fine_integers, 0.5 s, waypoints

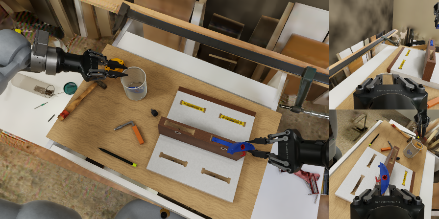R 377 -113 577, -1 65 -76, 86 39 32, 19. L 459 286 529, 45 -79 -42, -87 -49 0, 23. Camera 167 18 1161, 34 15 -93, 42 -91 0
37662,-11284,57738,-13156,-23107,-8446,1861,45907,28554,52867,19660,-11393,12465,2318

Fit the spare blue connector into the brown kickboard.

40154,-8378,58650,-15998,-19610,-11153,0,45908,28550,52872,19664,-11395,12460,2411
